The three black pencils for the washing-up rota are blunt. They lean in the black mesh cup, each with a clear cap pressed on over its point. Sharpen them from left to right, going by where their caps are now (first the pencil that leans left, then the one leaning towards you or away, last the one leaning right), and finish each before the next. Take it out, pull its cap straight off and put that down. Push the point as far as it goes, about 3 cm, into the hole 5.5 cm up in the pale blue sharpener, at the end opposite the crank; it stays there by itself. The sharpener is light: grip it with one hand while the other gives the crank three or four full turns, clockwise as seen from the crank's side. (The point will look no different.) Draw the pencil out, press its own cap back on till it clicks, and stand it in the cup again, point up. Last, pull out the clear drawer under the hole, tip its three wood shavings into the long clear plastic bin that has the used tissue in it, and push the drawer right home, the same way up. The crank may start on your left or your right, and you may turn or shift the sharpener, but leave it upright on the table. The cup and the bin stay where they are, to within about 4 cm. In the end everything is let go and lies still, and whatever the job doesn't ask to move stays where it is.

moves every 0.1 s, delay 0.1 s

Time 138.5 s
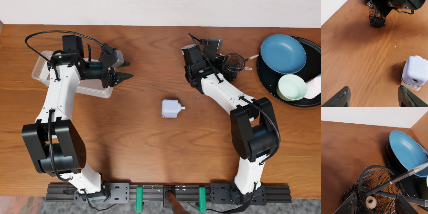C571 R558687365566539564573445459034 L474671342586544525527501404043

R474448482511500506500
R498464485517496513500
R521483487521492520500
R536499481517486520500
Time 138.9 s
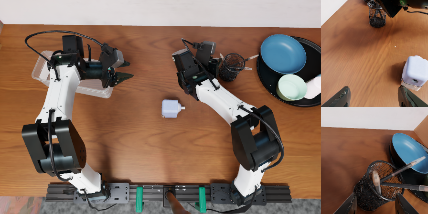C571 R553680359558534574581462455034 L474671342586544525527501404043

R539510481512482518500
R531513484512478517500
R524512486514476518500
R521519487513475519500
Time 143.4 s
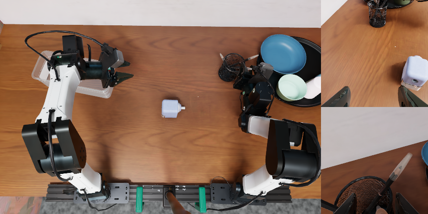C571 R582686358505515599598520492034 L474671342586544525527501404043

R505496503501501499500
R504499501
R503501500500502499500
R502503498
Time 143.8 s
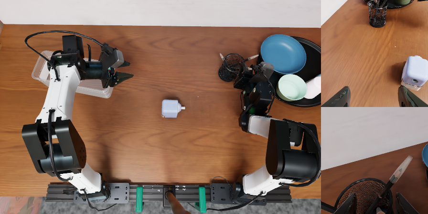C571 R582686358505515599598520492034 L474671342586544525527501404043

R503503498
R504504498
R504504499
R504503499
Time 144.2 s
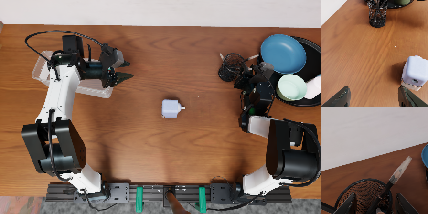C571 R582686358505514599598520492034 L474671342586544525527501404043

R504504499
R504504499
R504504499
R504504499
R504504499
R503503499
R502502499
R502501499
hold
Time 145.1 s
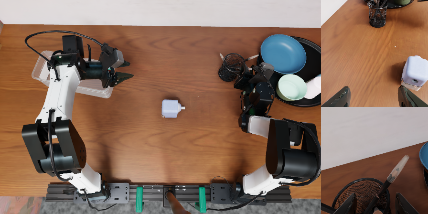C571 R582687358507515599598519491034 L474671342586544525527501404043

hold
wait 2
R501500500499500500466
R501500500499500500466
R500500500500500500490
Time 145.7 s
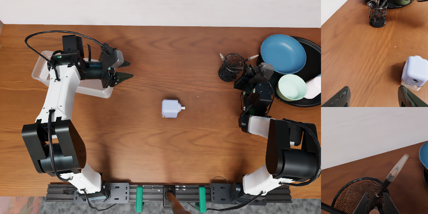C571 R582687358507515599598519491010 L474671342586544525527501404043

R500499500500500500491
R500500500500500500491
R500500500500500500491
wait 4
R503472500503500500491
R506445500507499499491
R506432495508499499491
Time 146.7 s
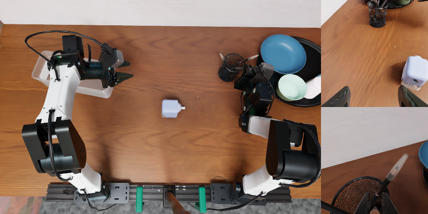C571 R582686357507518598598519490010 L474671342586544525527501404043

R507425492511499499491
R505427487510499499491
R503431483508498499491
R502424486508498499491
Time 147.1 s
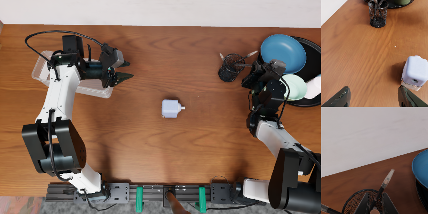C571 R585671351508516598598519489010 L474671342586544525527501404043

R500416489509498499491
R498408493509498500491
R497406493509498501491
R484421494505495510491
